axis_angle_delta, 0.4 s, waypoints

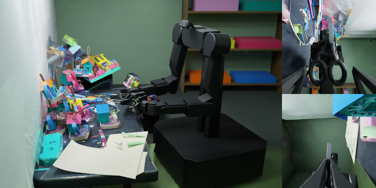R 479 -31 118, 49 86 13, 0 14 -99, 8. L 422 -11 115, 38 -92 1, 0 1 100, 84. Camera 990 1686 810, -32 -88 -34, -94 34 0

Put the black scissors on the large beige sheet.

right position: 0.0 0.0 0.0; rotation: -0.29 -0.96 0.04 0.5; gripper: 0.0
left position: 0.2 -0.1 0.0; rotation: 0.73 -0.18 -0.66 0.8; gripper: 4.3
